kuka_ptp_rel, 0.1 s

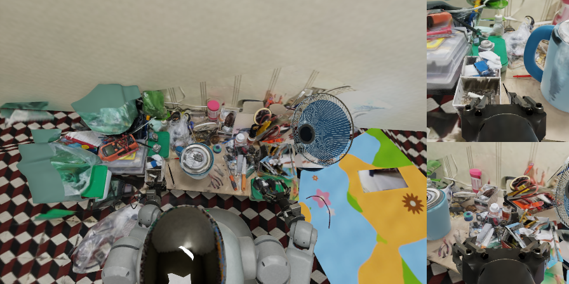R joints -110 79 73 136 14 -34 -42, 301 -340 276, 79 20 -58, 25 -97 1, 97. L joints 94 -72 -26 -118 -23 30 -17, 382 248 115, 76 3 -65, 4 -100 0, 33. Camera 71 -43 1368, 39 -1 -92, -2 -100 1

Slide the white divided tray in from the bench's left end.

L: PTP_REL {A1 -1.17, A2 1.31, A3 1.27, A4 1.03, A5 -1.96, A6 -0.72, A7 -1.58}
L: GRIP(31.5)
